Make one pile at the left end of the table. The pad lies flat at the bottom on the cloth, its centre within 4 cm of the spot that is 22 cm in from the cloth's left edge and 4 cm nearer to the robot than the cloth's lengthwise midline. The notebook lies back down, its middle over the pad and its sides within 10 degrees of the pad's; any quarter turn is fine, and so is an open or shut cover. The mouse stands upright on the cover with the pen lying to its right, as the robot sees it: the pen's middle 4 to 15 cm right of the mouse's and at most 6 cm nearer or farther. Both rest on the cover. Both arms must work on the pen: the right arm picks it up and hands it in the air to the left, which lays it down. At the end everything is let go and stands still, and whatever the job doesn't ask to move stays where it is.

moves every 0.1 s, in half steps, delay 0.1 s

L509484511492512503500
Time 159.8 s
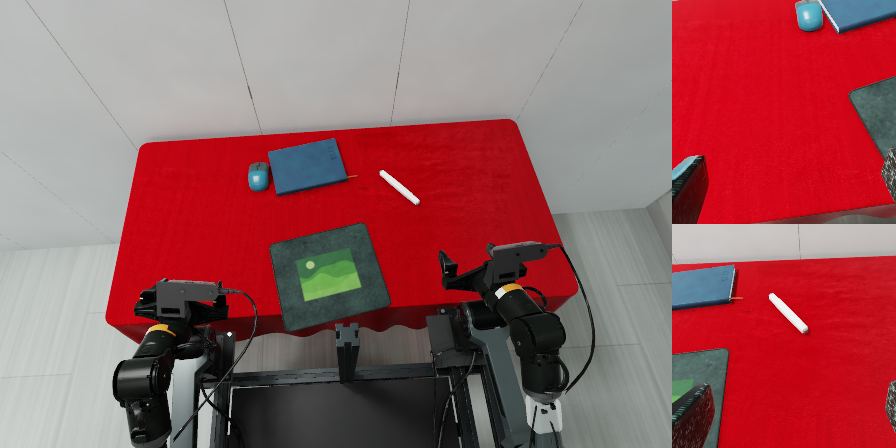C562 R561686334478548585598509520100 L422686316491556583599517500101

L520466520483526507500
L529450531479538510500
L535444535479542510500
L542448544479544512500
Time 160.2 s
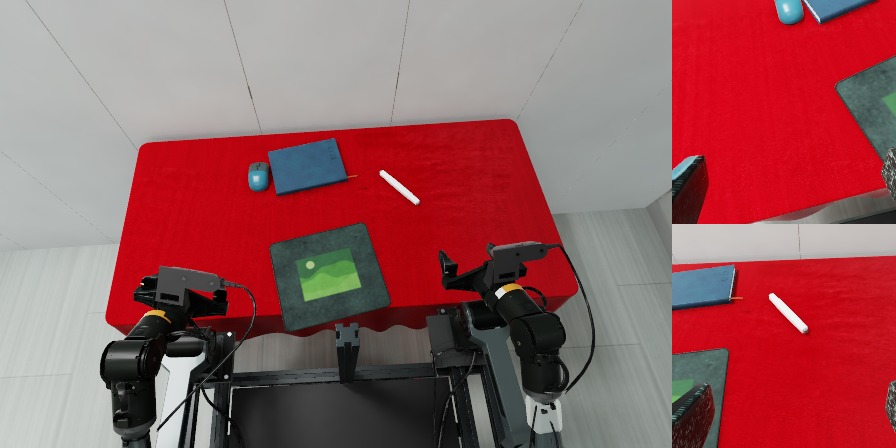C562 R561686334478548585598509520100 L425682319500563578597519485101

L546454548479544514500
L551462553479544514500
L563468554477546512500
L571476555479546512500
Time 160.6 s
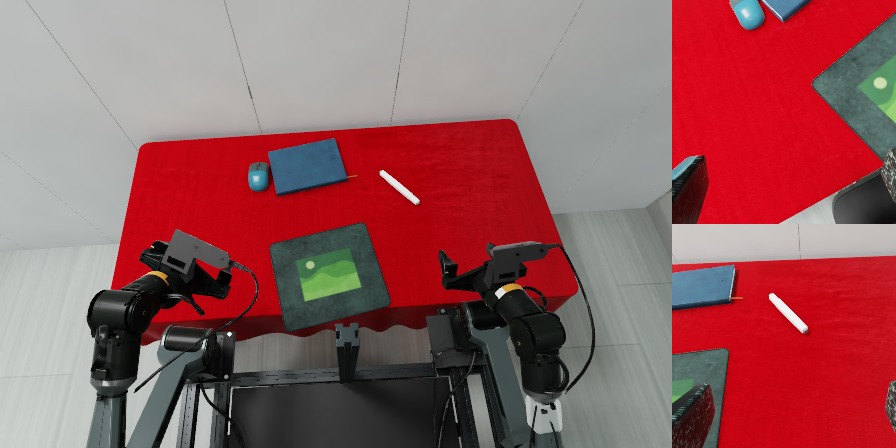C562 R561686334478548585598509520100 L432675327512573567589523460101

L571480557479540514500
L544488542487524511500
L553494537489526509500
L563502536487532511500
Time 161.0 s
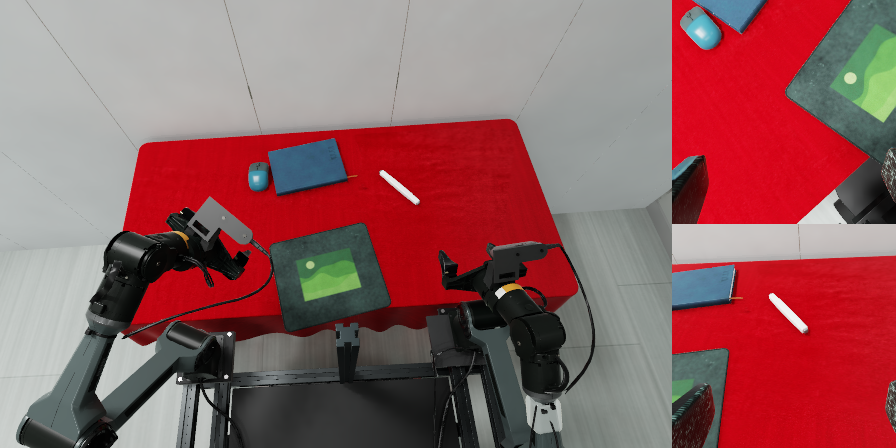C562 R561686334478548585598509520100 L442672335520581556577523440101

L559502534489530511500
L563506534489530511500
L571508535489532511500
L565506532491528511500
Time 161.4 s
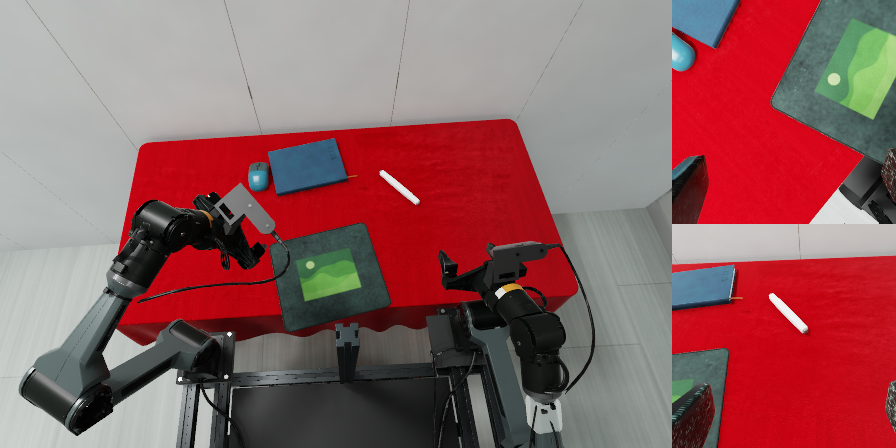C562 R561686334478548585598509520100 L451673340523586546565522427101

L568514526491528511500
L574522521489530511500
L577526517491530511500
L579530515491532513500
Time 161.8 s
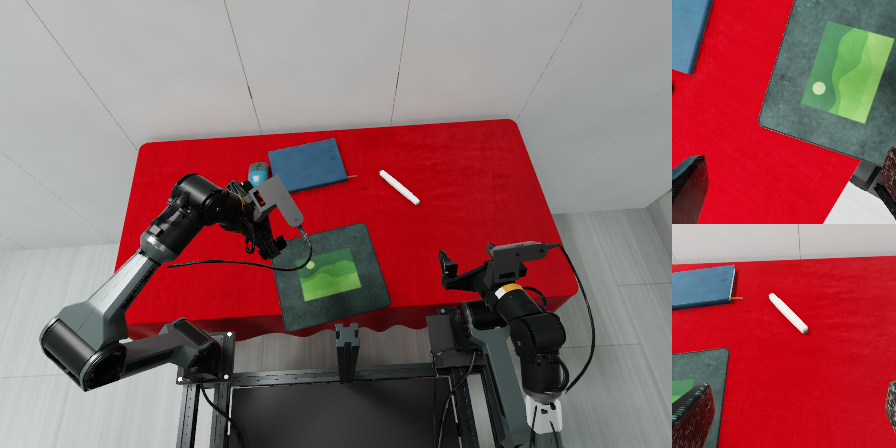C562 R561686334478548585598509520100 L463677345524590536551520416101

L581532513491532513500
L581532513491532511500
L580538507491530511500
L578542499491530511500
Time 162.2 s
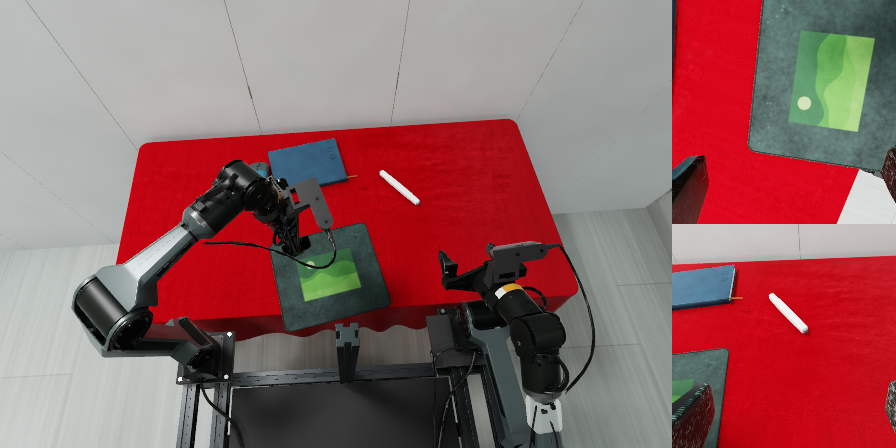C562 R561686334478548585598509520100 L475683348522594527535518408101

L581544493493530511500
L561532494495522510500
L559532491495522508500
L563538492495524510500
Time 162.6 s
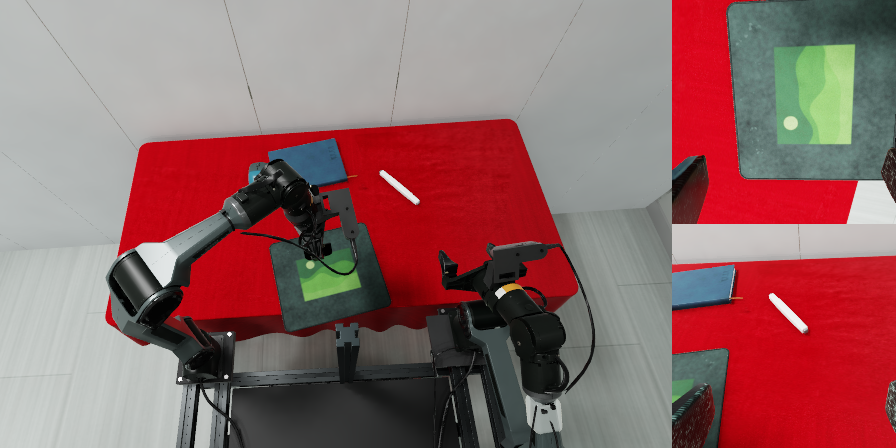C562 R561686334478548585598509520100 L487690347520596519521515403101

L572546486495528512500
L555536489495522508500
L552538483495520508500
L554542479495522510500
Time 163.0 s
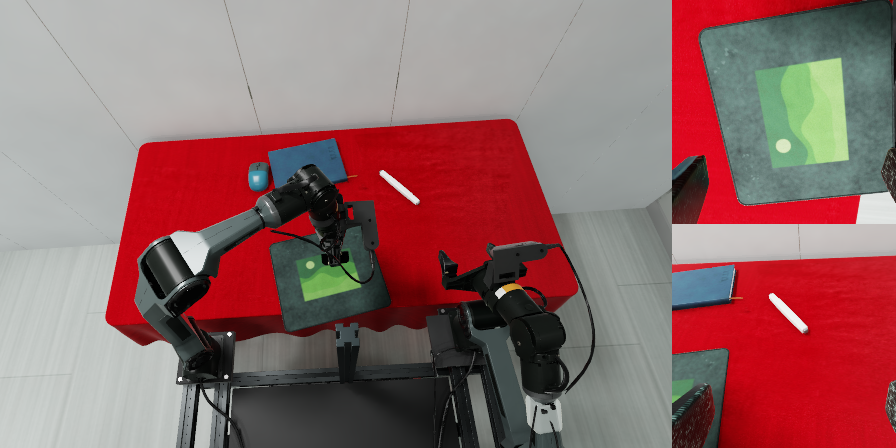C562 R561686334478548585598509520100 L496697346517598514508513401101

L565550472495526510500
L548540476495520508500
L547542474495520508500
L551546473497522508500
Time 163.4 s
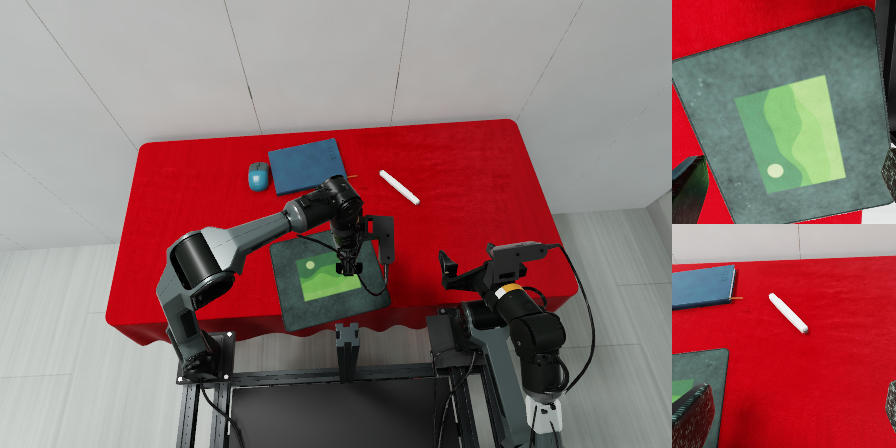C562 R561686334478548585598509520100 L504705342513599509497509400101

L559554467495526510500
L545542474497522508500
L541544470497520508500
L540548463497520508500
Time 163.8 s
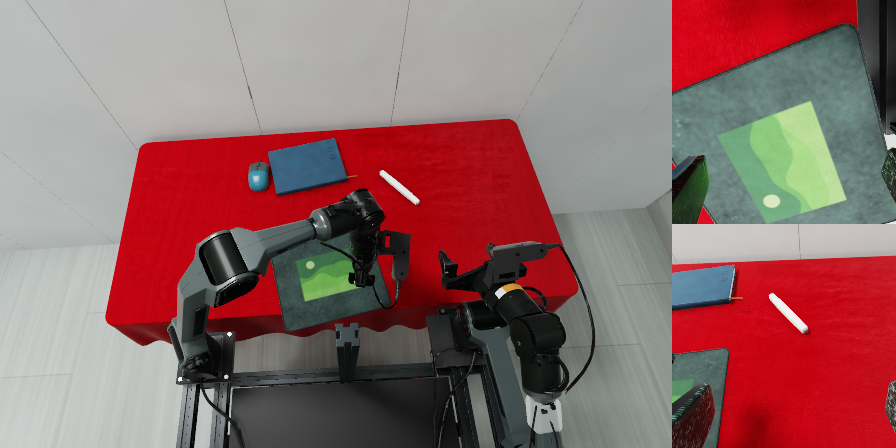C562 R561686334478548585598509520100 L512713338509599505486507401101

L546558456497524510500
L535546465497520508500
L535548467497520508500
L535548469497520506500
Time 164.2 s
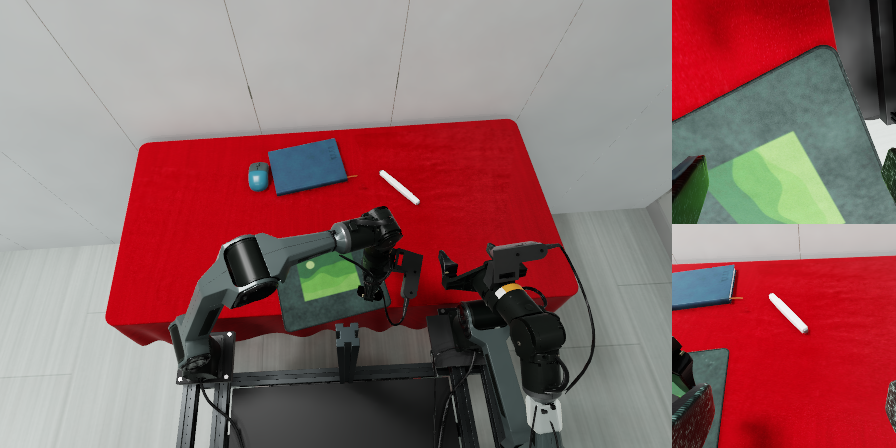C562 R561686334478548585598509520100 L518722332504600502475503403101

L537550467497520506500
L531548469497518506500
L524532478498514504500
L515526487500508502500
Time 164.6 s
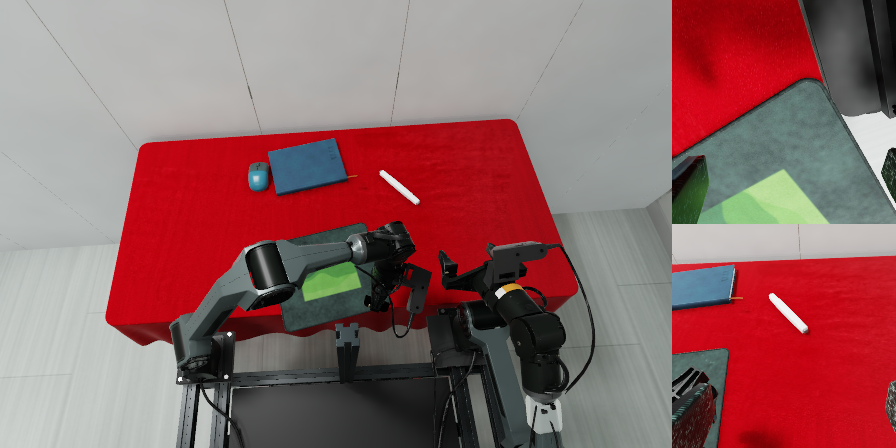C562 R561686334478548585598509520100 L522730327501600500467500406101

L511524493
L511524495
L509524495
L505524494
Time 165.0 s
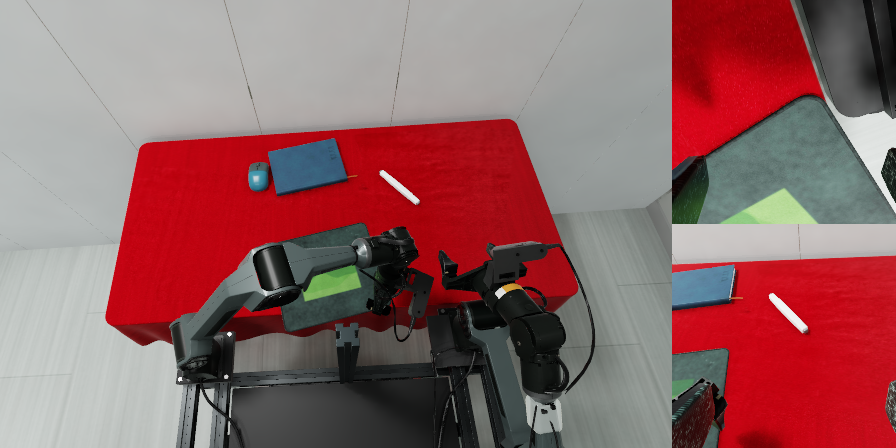C562 R561686334478548585598509520100 L524734327500600500465500406101

L501524494
L501526492
L501526492
L499520492
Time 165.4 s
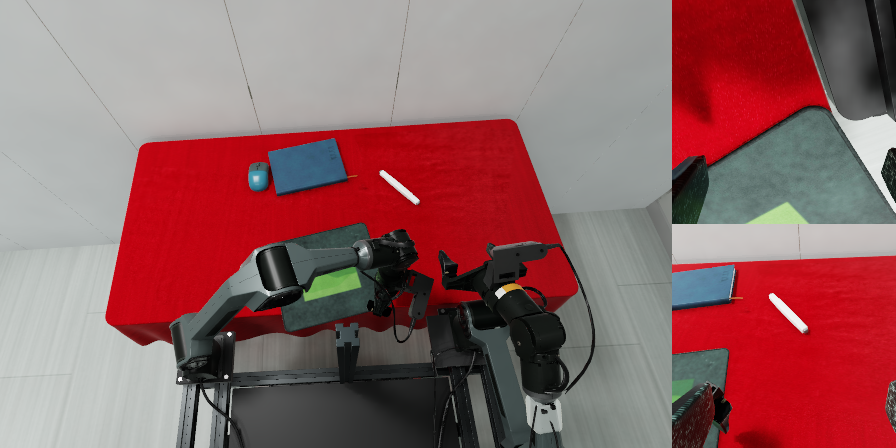C562 R561686334478548585598509520100 L524737327501600500465501406101

L499514492
L499508494
L499506494
L499506494
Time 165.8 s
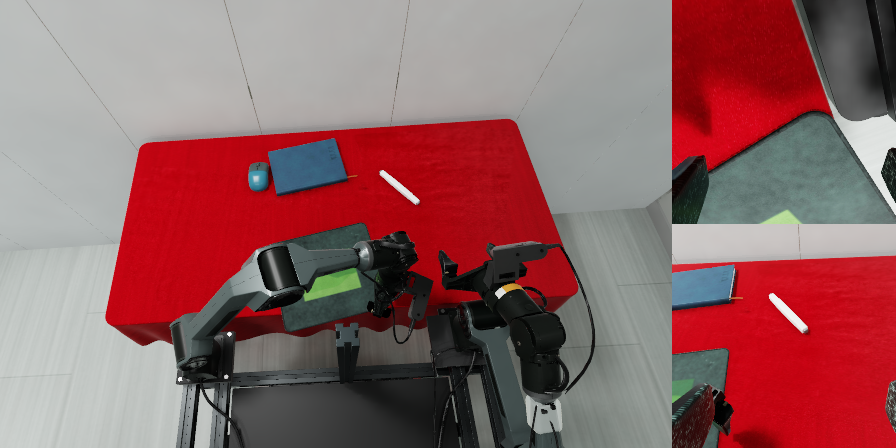C562 R561686334478548585598509520100 L524738327501600500465501406101

L499508494
L499506494
L498504496
hold
hold
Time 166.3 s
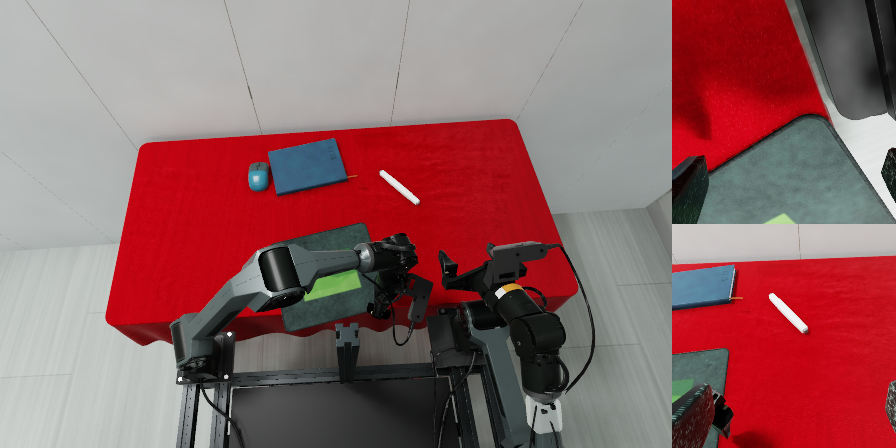C562 R561686334478548585598509520100 L524739326500600500464500407101

hold
L502506500
L502512500
L504516500
L504518498
L504518498
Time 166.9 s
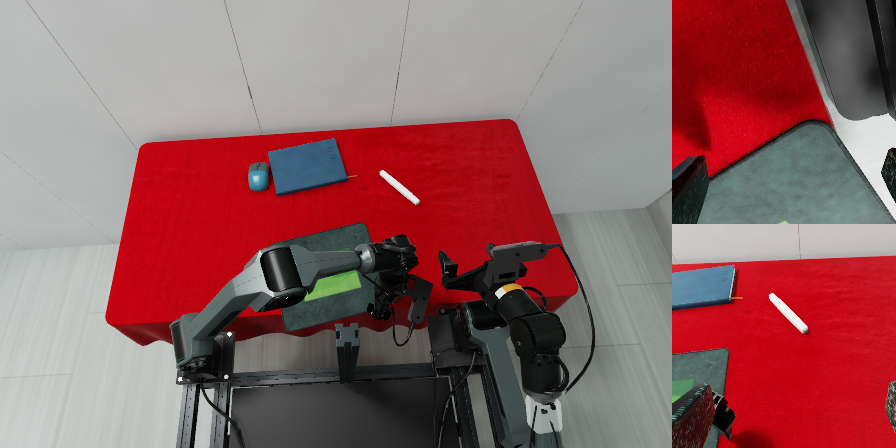C562 R561686334478548585598509520100 L524740326500600500464500407101

L504516498
L502516500
L502516500
L502516500
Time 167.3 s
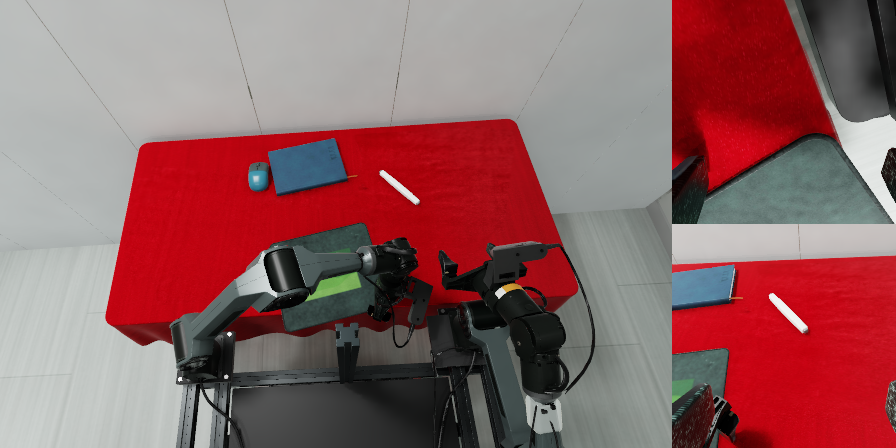C562 R561686334478548585598509520100 L525743326500600500464500407101

L500518500
L500518500
L500524500
L500500500
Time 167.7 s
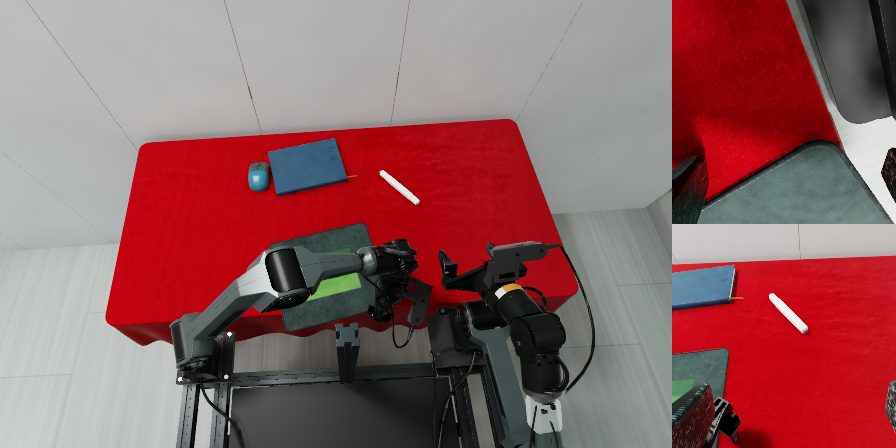C562 R561686334478548585598509520100 L525744326501600500464501407101

L500500500
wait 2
L489502505
L479502510
L461502512498502500500
L447502511
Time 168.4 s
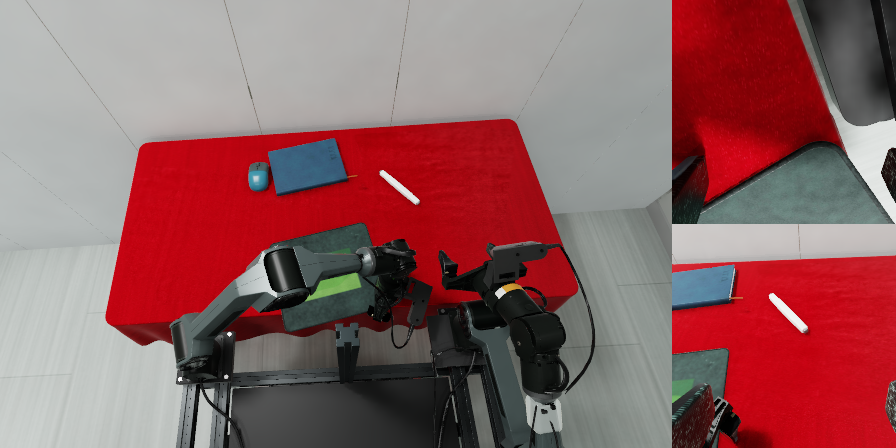C562 R561686334478548585598509520100 L525744326502600501463502407101

L429502512498504504500
L423502511
L419502509498504502500
L417502508500506502500
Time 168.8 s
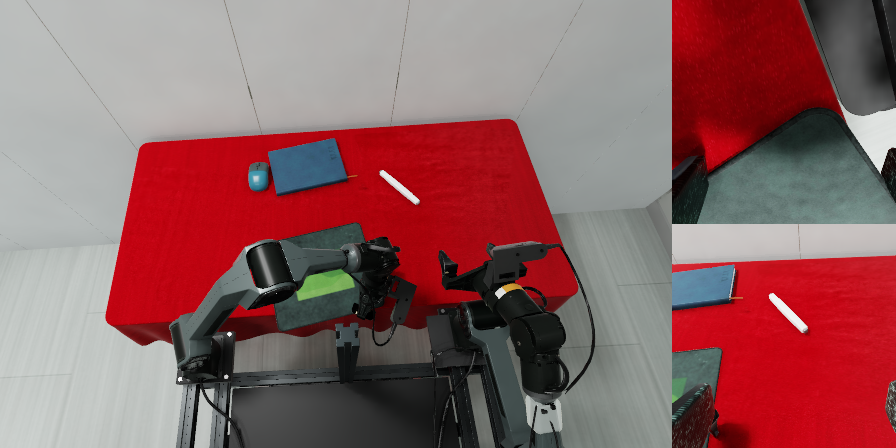C562 R561686334478548585598509520100 L515744327502600500461501408101

L417502510500506502500
L419502513500506502500
L419502513500506502500
L417502512500506502500
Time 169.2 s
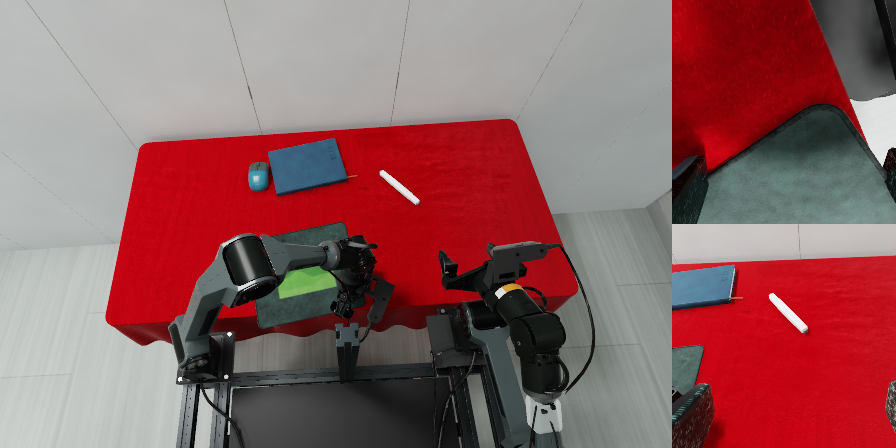C562 R561686334478548585598509520100 L503744328502600500457501410101

L417502512500506502500
L417500512500506502500
L439500512
L443502513500506504500
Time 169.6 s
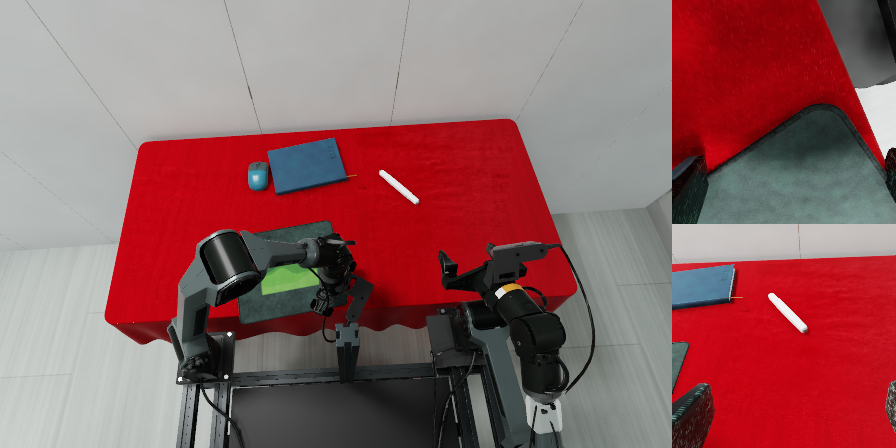C562 R561686334478548585598509520100 L492744329503600500455501411101

L444502515500506504500
L440502515502506504500
L453502514502506504500
L457500512502506504500
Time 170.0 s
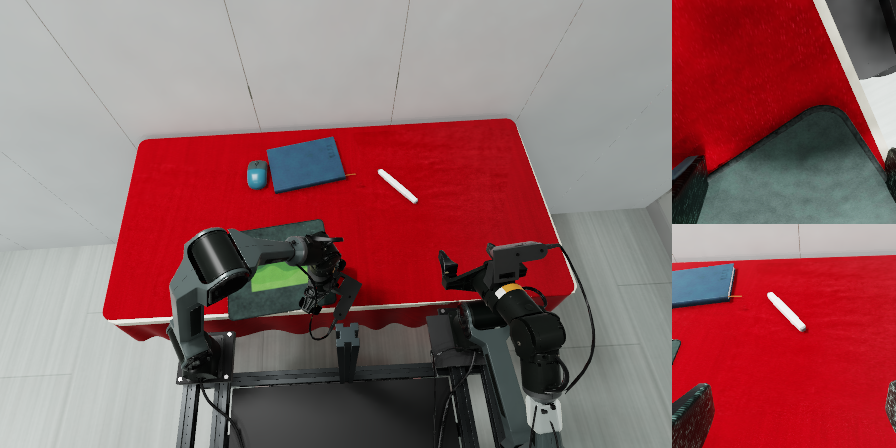C562 R561686334478548585598509520100 L486744330503600500454502411101

L461502512500506504500
L461502512500506504500
L461502512500504504500
L463502511
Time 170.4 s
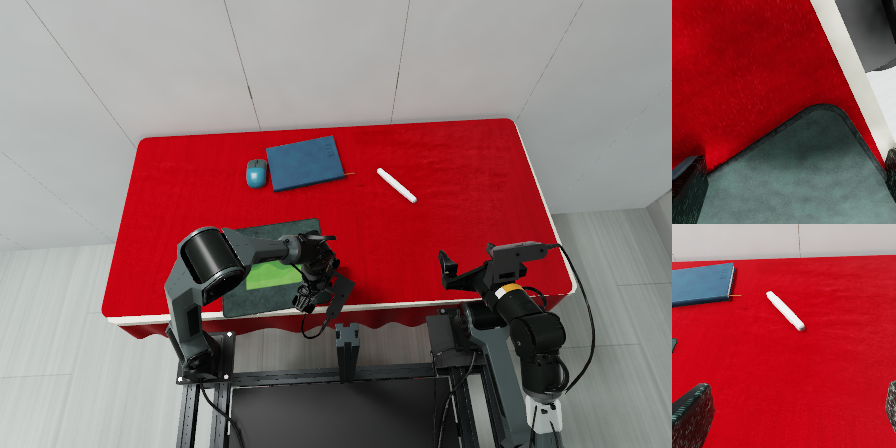C562 R561686334478548585598509520100 L482744330503600500452502412101

L463502511502504504500
L463500511502506504500
L467500511500506504500
L473500512500506504500
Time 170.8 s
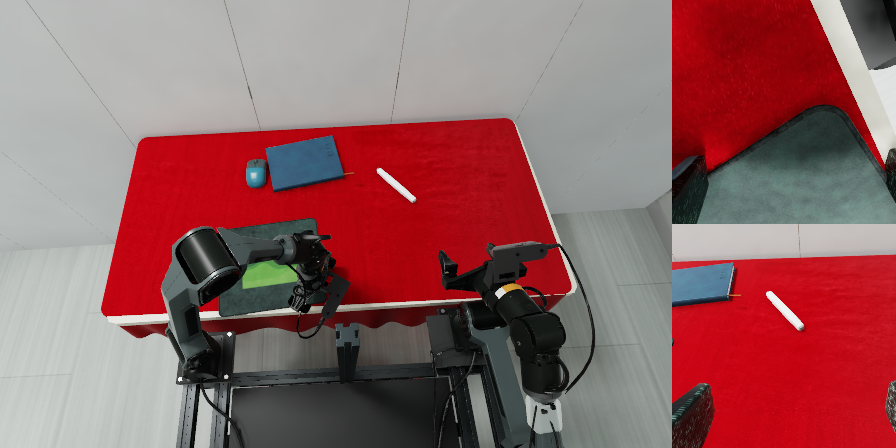C562 R561686334478548585598509520100 L480744330503600500453502412101

L475500510500506504500
L477500510502504504500
L477500510502504504500
L477500510502504504500
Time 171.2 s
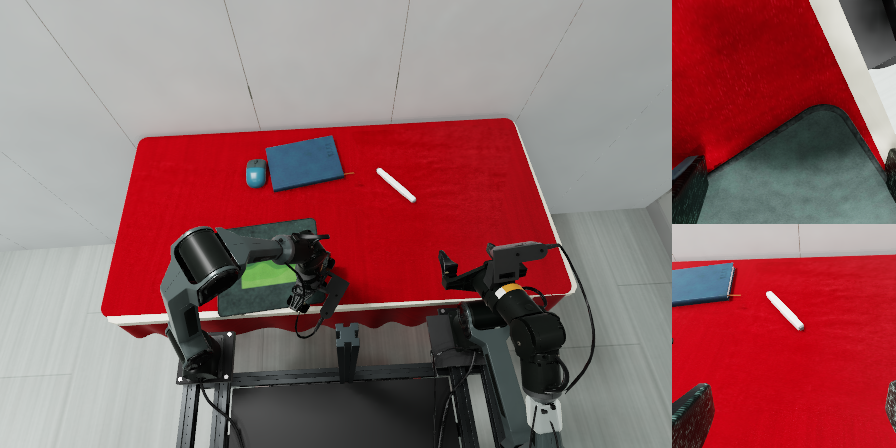C562 R561686334478548585598509520100 L479744330504600500452502412101

L477500510502504504500
L481500510500504504500
L483500510500504504500
L483500510502506504500
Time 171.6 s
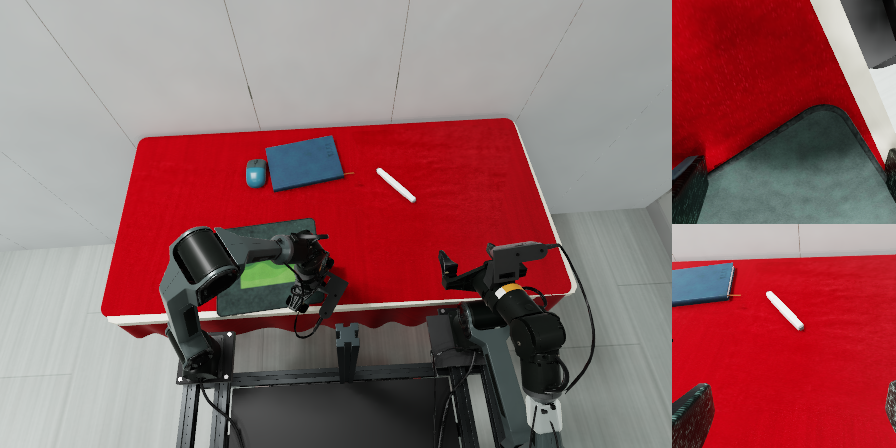C562 R561686334478548585598509520100 L479744330504600500452502412101

L483500510502506504500
L494500501500504504500
L503500494500504504500
L507498491502504504500
L511498489
L509498491
L511496493
L506496501
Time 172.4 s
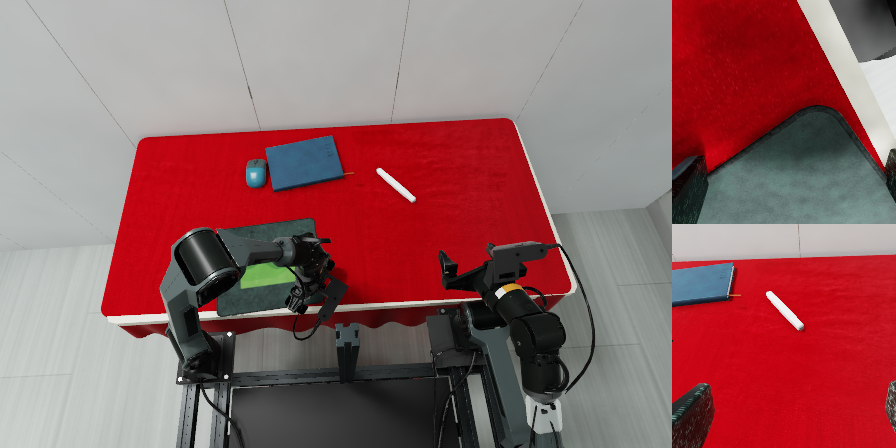C562 R561686334478548585598509520100 L478744330501600501449502414101

L501496506
L501496506
L499496508
L495496510
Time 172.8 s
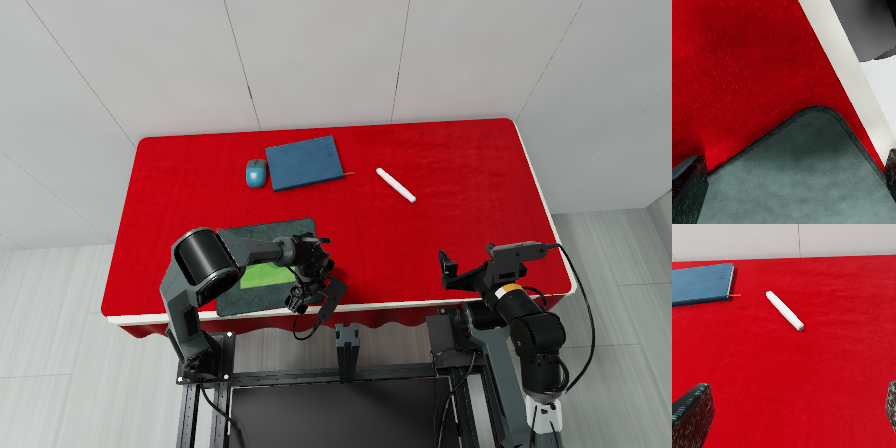C562 R561686334478548585598509520100 L478744330501600501449502414101

L495496510
L497496508
L497496508
L497496508
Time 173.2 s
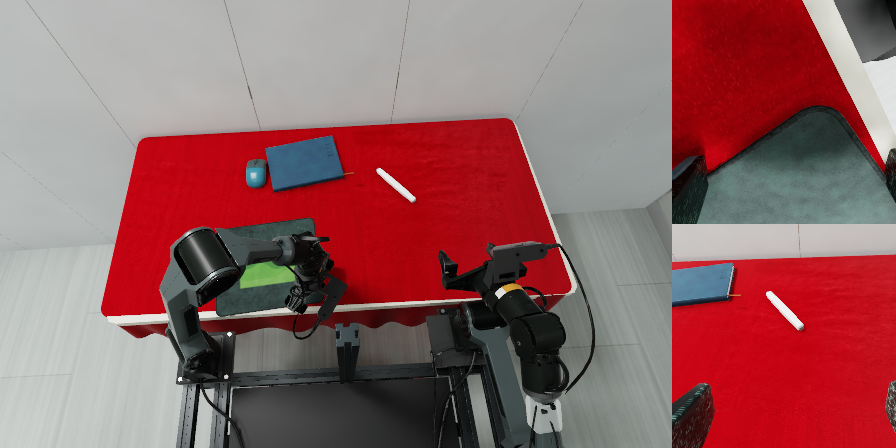C562 R561686334478548585598509520100 L478744330502600501450502413101

L497496508
L497496508
L497496508
L497496508
L497496508
L502496496498500502500
L505494484496500502500
L493494485
L481496486
